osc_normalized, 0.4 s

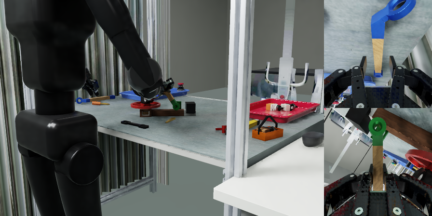R 452 -59 110, 90 36 -23, -43 71 -55, 19. L 466 497 46, 52 7 -85, -13 99 0, 44. Camera -503 -952 289, 71 68 -19, 69 -72 -1

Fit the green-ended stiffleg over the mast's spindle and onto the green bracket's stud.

[0.048, 0.027, -0.001, 0.007, 0.000, 0.150, 0.99, 0.000, 0.000, 0.000, 0.000, 0.000, 0.000, 0.01]
